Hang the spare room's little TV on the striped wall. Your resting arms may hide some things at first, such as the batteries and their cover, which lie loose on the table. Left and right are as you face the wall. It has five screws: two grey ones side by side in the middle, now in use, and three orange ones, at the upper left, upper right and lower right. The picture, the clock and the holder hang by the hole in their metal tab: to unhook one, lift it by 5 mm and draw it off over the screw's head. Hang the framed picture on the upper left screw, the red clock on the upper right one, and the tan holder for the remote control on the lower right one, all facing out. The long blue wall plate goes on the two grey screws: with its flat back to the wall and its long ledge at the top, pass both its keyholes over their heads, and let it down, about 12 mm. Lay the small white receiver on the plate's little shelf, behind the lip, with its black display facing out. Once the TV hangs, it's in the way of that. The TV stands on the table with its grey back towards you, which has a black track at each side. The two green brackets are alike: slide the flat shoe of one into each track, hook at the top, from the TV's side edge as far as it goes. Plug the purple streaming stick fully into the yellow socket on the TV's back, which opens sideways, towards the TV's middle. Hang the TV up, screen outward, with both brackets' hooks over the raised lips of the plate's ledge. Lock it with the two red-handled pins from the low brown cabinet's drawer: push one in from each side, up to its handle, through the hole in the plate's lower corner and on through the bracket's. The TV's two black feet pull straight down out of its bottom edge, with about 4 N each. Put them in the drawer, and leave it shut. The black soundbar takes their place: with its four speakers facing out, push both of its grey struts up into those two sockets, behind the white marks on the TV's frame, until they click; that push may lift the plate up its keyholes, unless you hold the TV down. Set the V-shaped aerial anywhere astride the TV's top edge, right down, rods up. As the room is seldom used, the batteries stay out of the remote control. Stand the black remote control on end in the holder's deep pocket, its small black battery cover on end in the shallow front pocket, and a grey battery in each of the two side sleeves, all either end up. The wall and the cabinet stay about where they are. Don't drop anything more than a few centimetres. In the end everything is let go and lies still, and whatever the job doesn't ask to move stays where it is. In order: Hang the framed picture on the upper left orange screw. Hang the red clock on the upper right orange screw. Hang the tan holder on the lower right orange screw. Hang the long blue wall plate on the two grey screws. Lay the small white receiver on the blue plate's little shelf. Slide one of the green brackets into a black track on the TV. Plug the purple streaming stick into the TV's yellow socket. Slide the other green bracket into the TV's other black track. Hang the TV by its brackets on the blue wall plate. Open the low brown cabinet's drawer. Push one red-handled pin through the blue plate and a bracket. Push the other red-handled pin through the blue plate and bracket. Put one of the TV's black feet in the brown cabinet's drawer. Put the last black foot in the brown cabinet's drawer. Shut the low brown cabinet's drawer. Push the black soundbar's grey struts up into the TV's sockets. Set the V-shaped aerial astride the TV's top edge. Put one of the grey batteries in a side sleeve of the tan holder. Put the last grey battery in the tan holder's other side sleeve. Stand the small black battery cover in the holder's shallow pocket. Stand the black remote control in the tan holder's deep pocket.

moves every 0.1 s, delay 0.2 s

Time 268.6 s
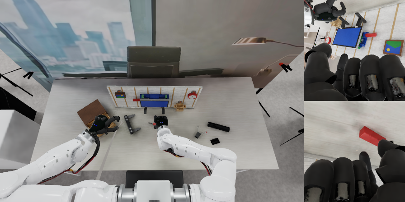C563 R506800359459590513471500404024e586734284 L451739337585552505504485599023e375669251

R500506500e496509491
R500506500499500499500e495510489
R500509498
R499507498
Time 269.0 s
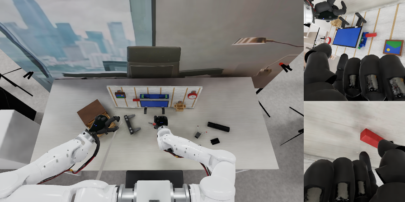C563 R507803360460591513471500404024e585736282 L451739337585552505504485599023e375669251

R500506499
R500506500
R500506500
R499504500e496507491
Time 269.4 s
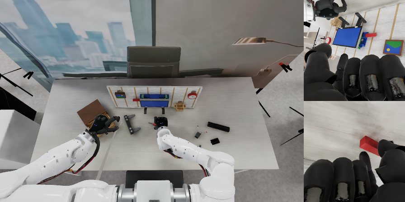C563 R507805359460591512471500404024e583738280 L451739337585552505504485599023e375669251

R499504500e496508490
R500505498
R500505498
R500503499
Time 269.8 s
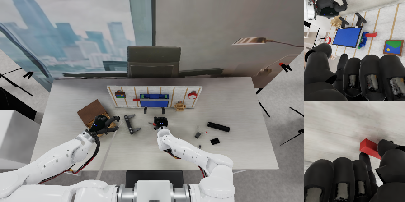C563 R507807360460591512471500404024e582740278 L451739337585552505504485599023e375669251

R500500500
hold
R500499500
hold
